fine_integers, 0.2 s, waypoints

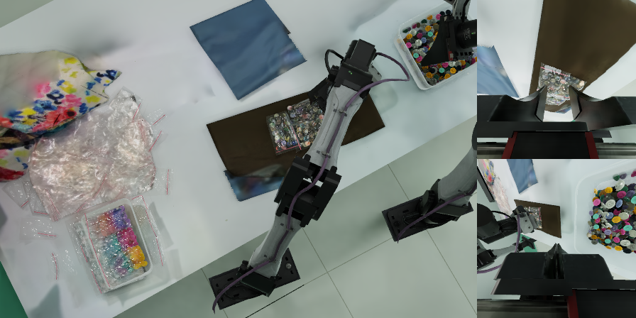R 330 -314 151, 29 60 -74, -3 -77 -64, 0. L 323 -71 49, 7 -5 -100, -95 -32 -5, 48. Camera 126 217 1365, 12 -4 -99, -36 -93 0
32973,-31433,15064,-24322,1661,-3416,0,32319,-7145,4946,-25509,18282,-1309,4762

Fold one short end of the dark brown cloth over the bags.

32975,-31430,15066,-24319,1662,-3417,0,32296,-9599,5491,-27257,14569,-3137,4304
